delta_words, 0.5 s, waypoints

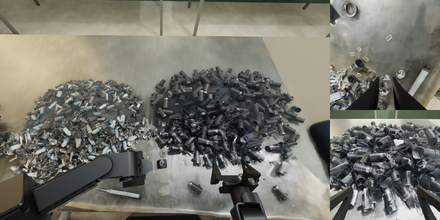R 238 549 80, -1 38 93, 100 0 1, 99. L -85 590 56, 3 100 2, 14 2 -99, 20. Camera 646, 2 89 46, 100 -2 0

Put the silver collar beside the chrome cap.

L right 21 down 19 near 39 tipnear 2 cw 2 tipright 1 close 12
